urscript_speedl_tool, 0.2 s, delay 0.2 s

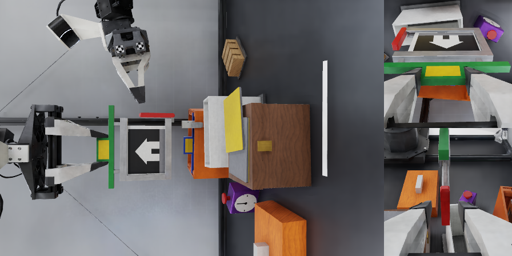R -466 -5 47, 0 21 -98, -100 -2 0, 25. L -463 -76 -46, -2 100 0, 1 0 -100, 40. Camera 227, -98 17 -2, 17 98 0

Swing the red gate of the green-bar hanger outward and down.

speedl(in_tool([-0.003, -0.001, 0.048, 0.00, 0.01, 0.01]), a=5) # right
rq_move(152) # right
speedl(in_tool([-0.002, 0.002, -0.003, 0.00, 0.00, 0.00]), a=5) # left
rq_move(255) # left
